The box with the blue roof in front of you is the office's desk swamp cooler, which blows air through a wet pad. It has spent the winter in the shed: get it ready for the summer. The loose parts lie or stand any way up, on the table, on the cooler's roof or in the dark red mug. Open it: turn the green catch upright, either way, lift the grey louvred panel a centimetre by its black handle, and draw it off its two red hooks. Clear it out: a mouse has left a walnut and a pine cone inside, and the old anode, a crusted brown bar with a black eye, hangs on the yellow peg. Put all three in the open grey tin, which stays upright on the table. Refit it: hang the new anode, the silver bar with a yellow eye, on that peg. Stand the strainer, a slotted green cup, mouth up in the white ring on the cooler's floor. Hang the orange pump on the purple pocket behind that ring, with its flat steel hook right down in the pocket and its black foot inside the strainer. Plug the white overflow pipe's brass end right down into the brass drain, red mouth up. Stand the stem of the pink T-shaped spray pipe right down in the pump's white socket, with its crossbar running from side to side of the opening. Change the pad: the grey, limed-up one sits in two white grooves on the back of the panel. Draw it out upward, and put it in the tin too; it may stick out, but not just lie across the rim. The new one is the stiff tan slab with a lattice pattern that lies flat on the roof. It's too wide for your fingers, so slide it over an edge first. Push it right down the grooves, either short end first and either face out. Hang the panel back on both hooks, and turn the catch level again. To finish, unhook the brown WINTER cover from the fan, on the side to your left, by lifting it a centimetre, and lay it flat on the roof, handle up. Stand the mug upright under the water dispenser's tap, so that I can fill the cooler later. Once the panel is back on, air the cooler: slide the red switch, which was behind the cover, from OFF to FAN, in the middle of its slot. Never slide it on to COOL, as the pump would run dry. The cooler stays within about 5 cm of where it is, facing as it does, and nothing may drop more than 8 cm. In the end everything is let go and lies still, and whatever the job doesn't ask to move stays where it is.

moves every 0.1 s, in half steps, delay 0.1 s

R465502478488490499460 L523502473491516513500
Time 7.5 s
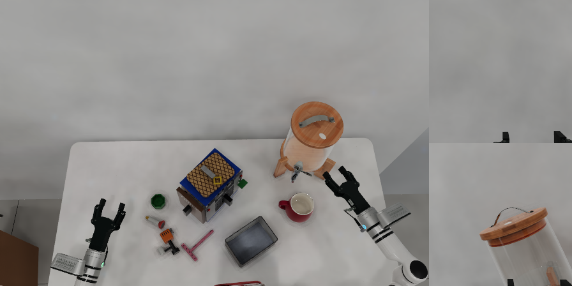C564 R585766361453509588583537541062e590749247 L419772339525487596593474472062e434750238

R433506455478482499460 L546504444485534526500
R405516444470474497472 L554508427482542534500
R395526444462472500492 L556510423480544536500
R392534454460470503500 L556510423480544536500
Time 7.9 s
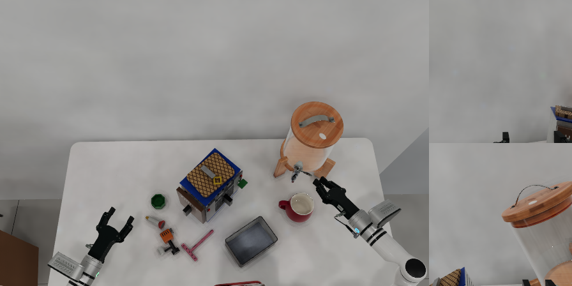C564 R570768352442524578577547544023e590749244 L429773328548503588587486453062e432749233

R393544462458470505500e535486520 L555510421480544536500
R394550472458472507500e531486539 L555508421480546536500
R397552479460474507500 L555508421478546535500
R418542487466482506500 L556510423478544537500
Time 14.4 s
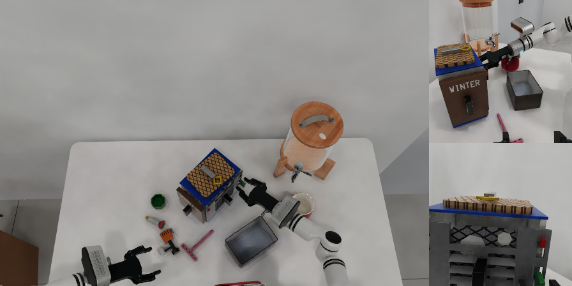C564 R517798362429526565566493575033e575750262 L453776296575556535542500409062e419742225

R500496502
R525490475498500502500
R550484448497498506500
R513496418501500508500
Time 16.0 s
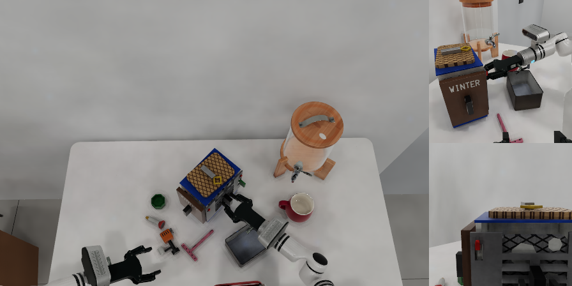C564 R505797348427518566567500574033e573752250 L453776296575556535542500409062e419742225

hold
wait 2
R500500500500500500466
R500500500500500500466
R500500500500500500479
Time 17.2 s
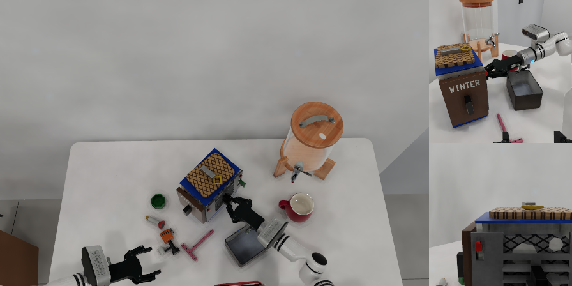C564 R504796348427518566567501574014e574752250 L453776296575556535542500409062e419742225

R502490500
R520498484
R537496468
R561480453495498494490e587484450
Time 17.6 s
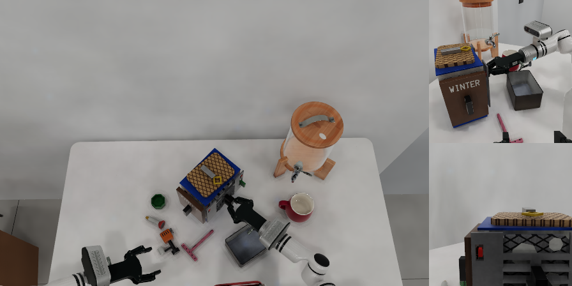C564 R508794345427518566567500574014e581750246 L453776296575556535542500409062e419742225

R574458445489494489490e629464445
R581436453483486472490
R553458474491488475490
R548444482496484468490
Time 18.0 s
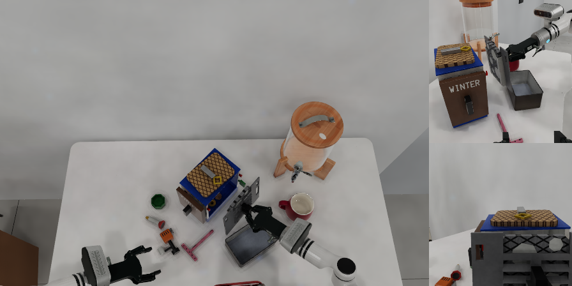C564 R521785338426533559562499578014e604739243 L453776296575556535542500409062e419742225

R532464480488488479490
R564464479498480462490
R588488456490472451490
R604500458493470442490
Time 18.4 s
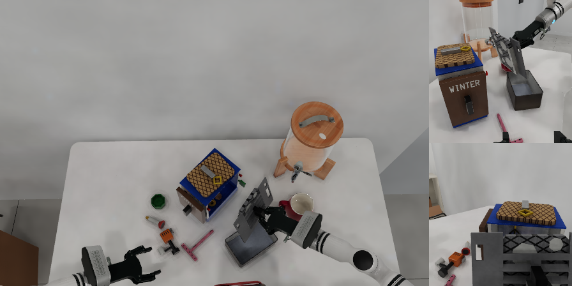C564 R534781330430556545551495586014e623715255 L453776296575556535542500409062e419742225

R598518457489474443490
R586532456486476443490
R578534463486478443490
R567536466486480445490
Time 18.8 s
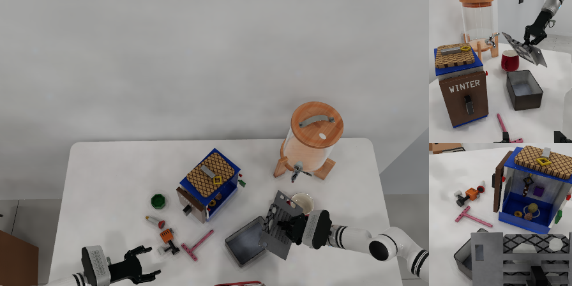C564 R552787321453584527535490593014e626690269 L453776296575556535542500409062e419742225

R559538469484480445490
R549542468482482446490
R543546467480484448490
R534552464480486448490e427548585
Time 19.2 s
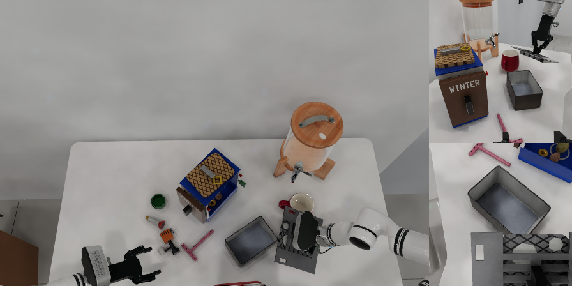C564 R564797313487599510521493598014e616687284 L453776296575556535542500409062e419742225

R530556460478490448490e411568583
R509570457484494462490
R499582460489500473490
R497572474494500487490
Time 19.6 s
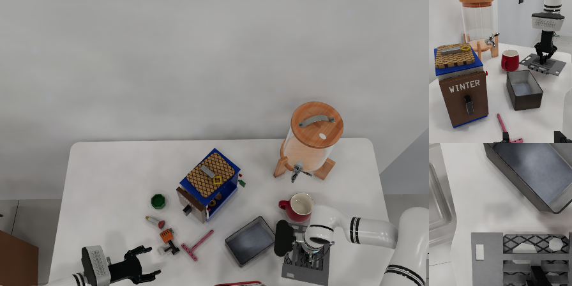C564 R568811304515599498518500598014e602699296 L453776296575556535542500409062e419742225

R497558492e488570487
R500530500e504546483
R501512494
hold
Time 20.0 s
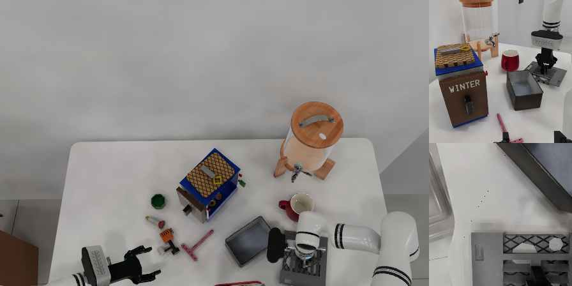C564 R568818303517598497517500599014e599708296 L453776296575556535542500409062e419742225

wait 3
R500500500500500500533
R500500500500500500533
R500500500500500500527
R500500500500500500507
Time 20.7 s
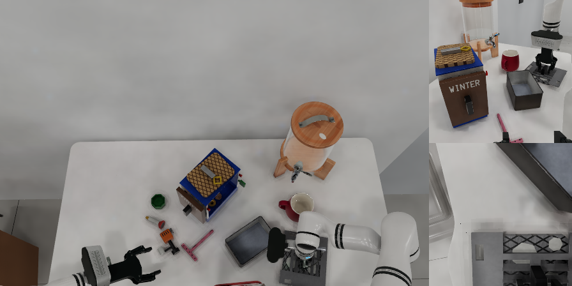C564 R568818304517598497517500598045e599708296 L453776296575556535542500409062e419742225

hold
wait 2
R492462501
R486424504500502502500
R469422528514512521500
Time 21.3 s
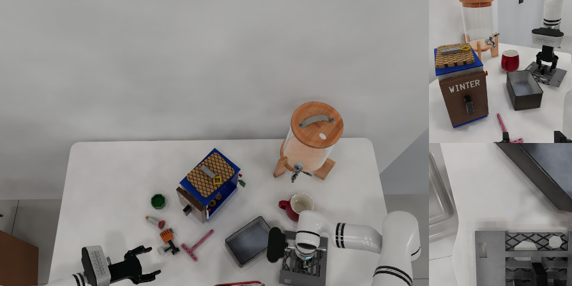C564 R566811303516599496518501598046e602705294 L453776296575556535542500409062e419742225

R461436547526524537500
R450458560527528545500
R439472569527526545500e561516439
R426482577526526547500e544540441
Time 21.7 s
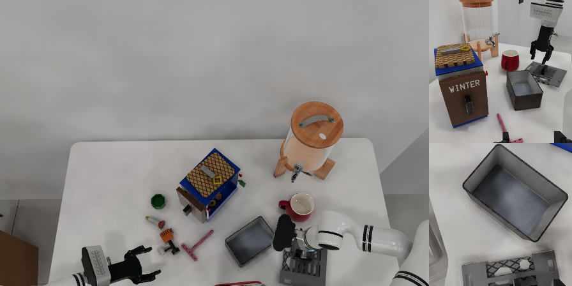C564 R555802316488598516536490593046e612701287 L453776296575556535542500409062e419742225

R420486576522526550500
R414494578522526552500
R410498579520526552500
R410510575520524552500
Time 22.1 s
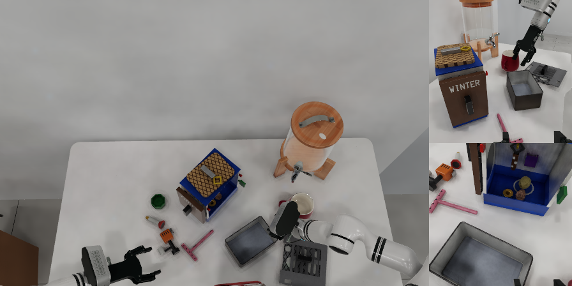C564 R537799332459584535555492583046e615713277 L453776296575556535542500409062e419742225

R410516577522522552500e462608450
R428522558517516540500
R447522546514514531500
R470514523508506515500
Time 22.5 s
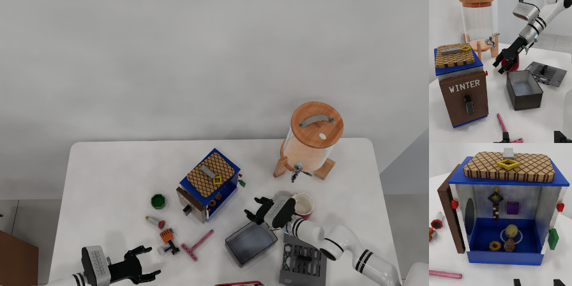C564 R523802346442563552566499575046e610728270 L453776296575556535542500409062e419742225

R490508501
hold
hold
hold
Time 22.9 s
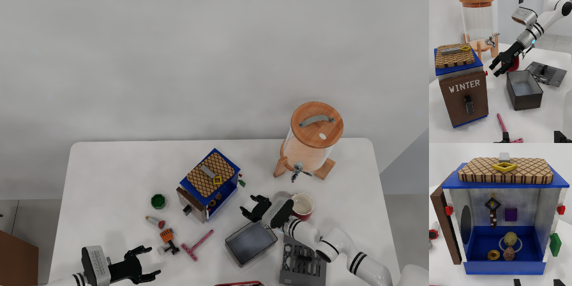C564 R522804347442562553567500574046e607732269 L453776296575556535542500409062e419742225

R462490500505500506479
R428484502509500511479
R401482513508502513487
R396486528503504510500
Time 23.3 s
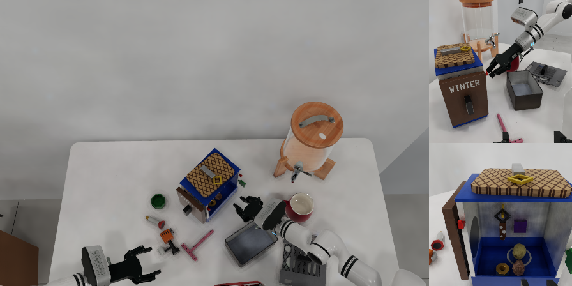C564 R510802348439556556567500574025e600738268 L453776296575556535542500409062e419742225

R390484539505502507500
R392486542505500507500
R412496536505498506500
R425500533507498505500
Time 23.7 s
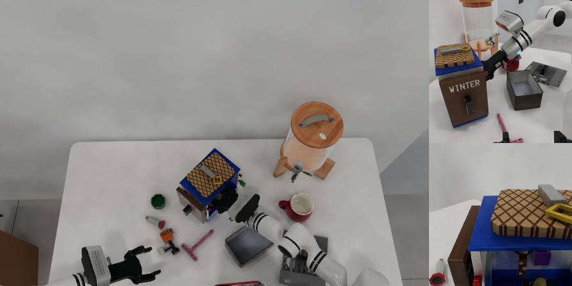C564 R490800356437552558568501574025e583743272 L453776296575556535542500409062e419742225

R449510530
R461514527
R479510514
R488502501
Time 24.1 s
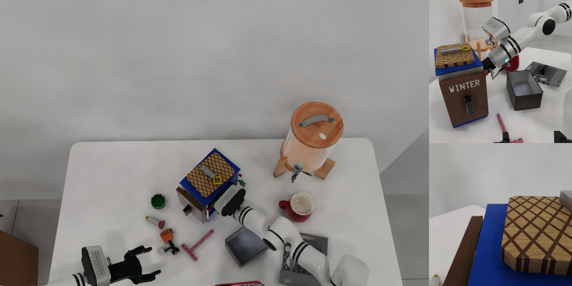C564 R483802361436550558567500574025e575742278 L453776296575556535542500409062e419742225

hold
hold
hold
hold
R500500500500500500475
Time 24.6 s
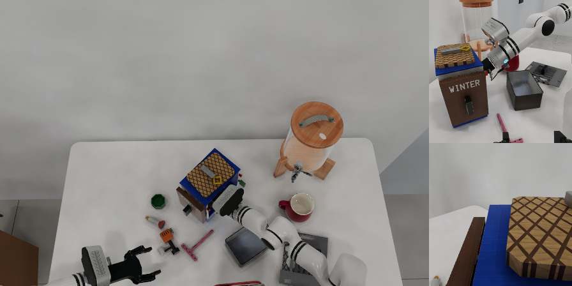C564 R482802360436550558567500574025e574742278 L453776296575556535542500409062e419742225

R500500500500500500475
R500500500500500500486
R500500500500500500488
R500500500500500500488
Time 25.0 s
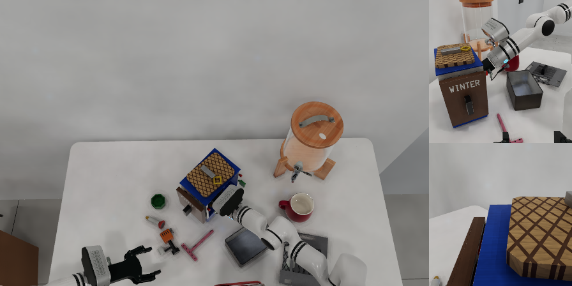C564 R482802360436550558567500574012e575742277 L453776296575556535542500409062e419742225

R500500500500500500488
R506490495
R509482491
R524486483
R535496476
R552502462
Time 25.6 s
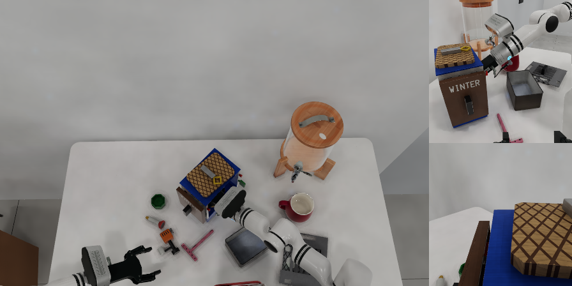C564 R484799358435549558567500574013e578744274 L453776296575556535542500409062e419742225

R561502451
R572502443496502496490
R577502437493502493490
R574498439480506480490
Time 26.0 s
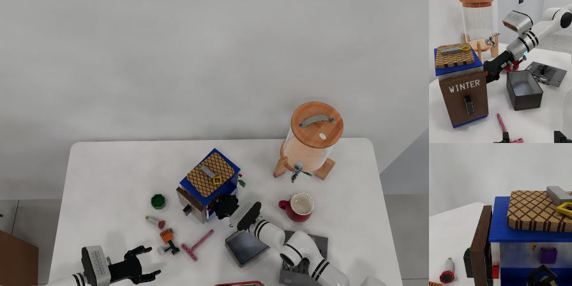C564 R498798346437552557567500574013e588746265 L453776296575556535542500409062e419742225

R570496444466510466490
R560484459465512460490
R554486464465510458490
R551488468467510457490
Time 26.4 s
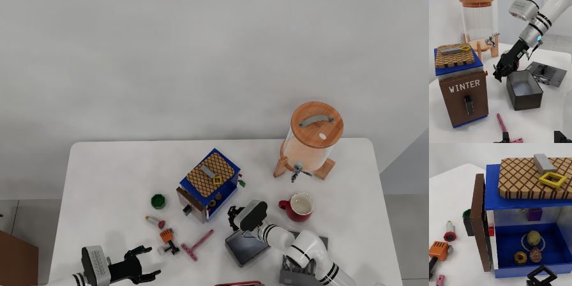C564 R512799335459580544574500568013e587744267 L453776296575556535542500409062e419742225

R551490470467510457490
R550496466467510455490e447448599
R554500466467510455490e443442587
R558508465469510455490
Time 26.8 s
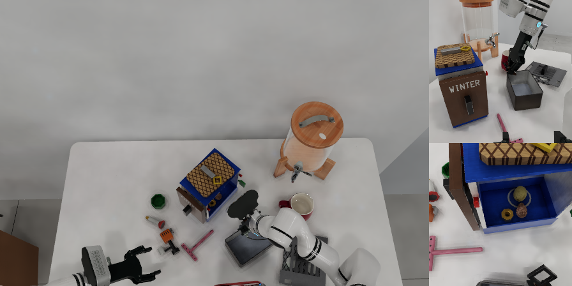C564 R523799327490597523578493562013e576736284 L453776296575556535542500409062e419742225

R558516459467514455490
R538538463470512463490
R523554475473510471490
R509570487484504486490e463486508
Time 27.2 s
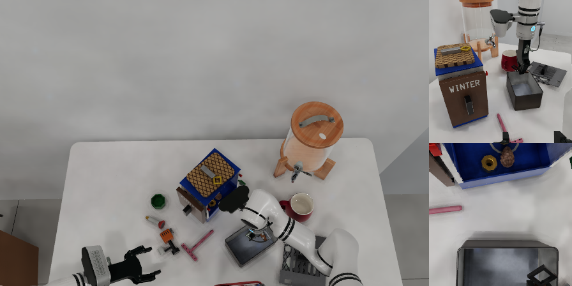C564 R533807321519598501580484557013e565730292 L453776296575556535542500409062e419742225

R499576494e486500498
R500574498
R502570496
R502540496
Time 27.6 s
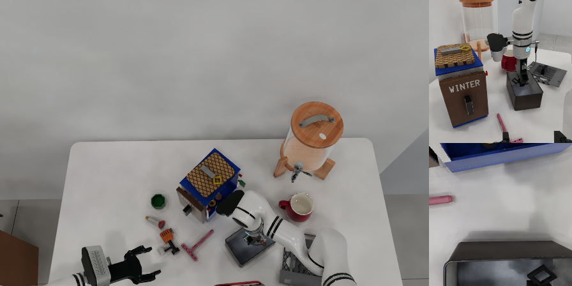C564 R533822321520598500580484558013e560730291 L453776296575556535542500409062e419742225

R502512496
hold
hold
R500500500500500500514
R500500500500500500510
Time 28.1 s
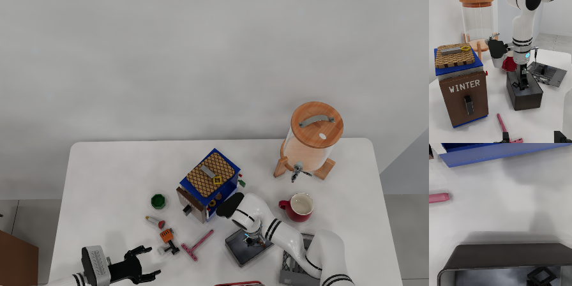C564 R533823320520598500580484557014e559731290 L453776296575556535542500409062e419742225

R500500500500500500508
hold
hold
hold
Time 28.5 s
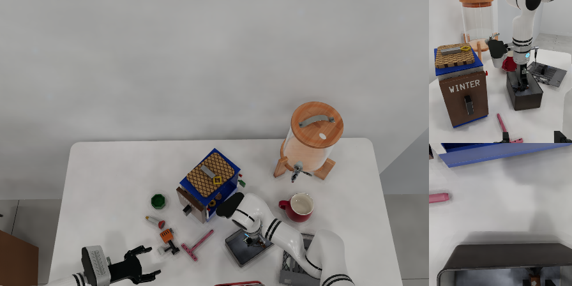C564 R533823320520598500580484557022e560730291 L453776296575556535542500409062e419742225

R500460500
R500418500
R499400508505502507500
R495400511510502513500
R482436532521502526500e567494506
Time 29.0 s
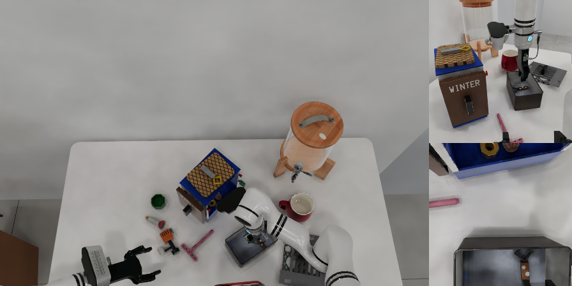C564 R532808320517599501581485557022e565729293 L453776296575556535542500409062e419742225

R462472557533500539500e581512485
R453494566537496542500
R447500566539494542500
R439508565541490540500
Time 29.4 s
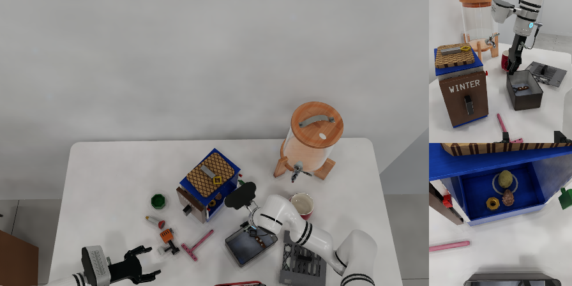C564 R521801334486595528582495556022e579733288 L453776296575556535542500409062e419742225

R435514564541490538500
R431524564539490538500
R427532567541490538500
R444532555534494530500
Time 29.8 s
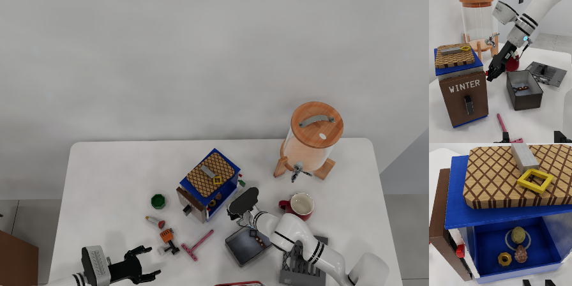C564 R506804349459575552578499562022e585740277 L453776296575556535542500409062e419742225

R454528537525494523500
R474516519512496513500
R492506503
hold
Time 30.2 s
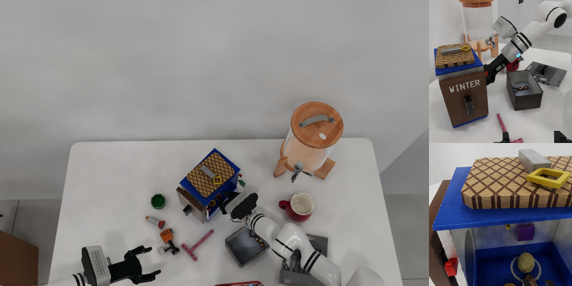C564 R501808354451565558577501564022e583744271 L453776296575556535542500409062e419742225

hold
hold
R479518525506498503521
R459538547511498509521
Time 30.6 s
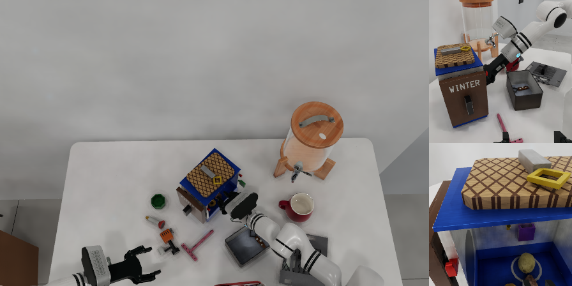C564 R499809356450563559576500565029e580744273 L453776296575556535542500409062e419742225

R454546552511498509513
R453538550509498509500
R460528541507498505500
R465522532
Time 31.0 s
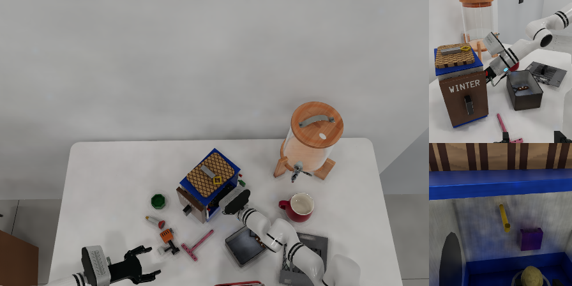C564 R493818365447557562576500565042e569742278 L453776296575556535542500409062e419742225

R476510515
R487498506
hold
hold
